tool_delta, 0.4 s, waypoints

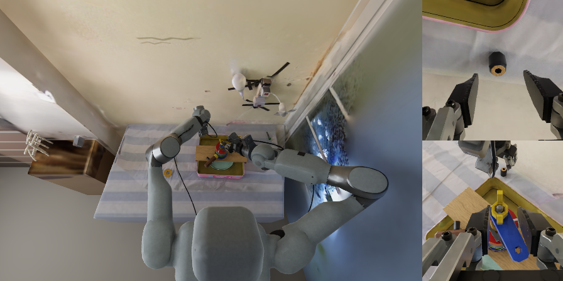R 62 1007 472, -45 71 54, 77 1 64, 31. L -93 1222 678, -9 94 33, -97 0 -26, 46. Camera 1293, -1 90 43, 100 1 0

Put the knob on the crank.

R500499500500500500501 L500500556499500497501
